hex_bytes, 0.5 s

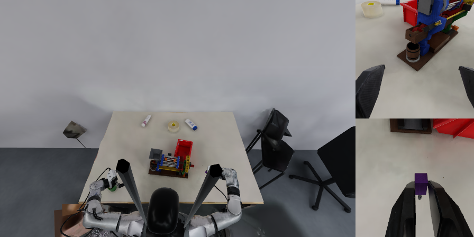R 209 950 354, -57 75 33, 20 -26 94, 11. L -302 893 320, 78 32 53, 57 -2 -82, 81. Camera 1061, 1 76 65, 100 -1 0

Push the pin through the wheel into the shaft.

A7F8B37EC767BD89D1FFF800800800800800800012
